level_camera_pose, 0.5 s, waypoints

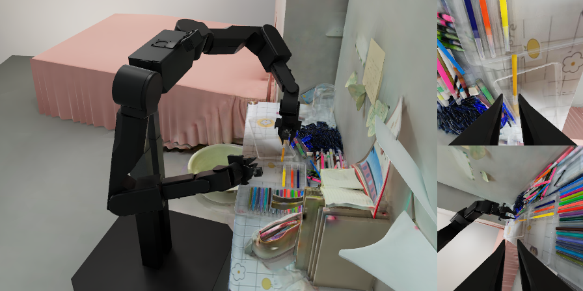R 122 901 1218, 68 13 72, 20 91 -35, 19. L 277 991 1473, 1 100 -2, -97 1 25, 25. Base. Camera 1067, 0 56 83, 100 0 0
R530725554568513572520591465019 L569748618501600498403501525025 B500500500

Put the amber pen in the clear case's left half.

R530725554568513573520591465019 L567757622500600500402500522026
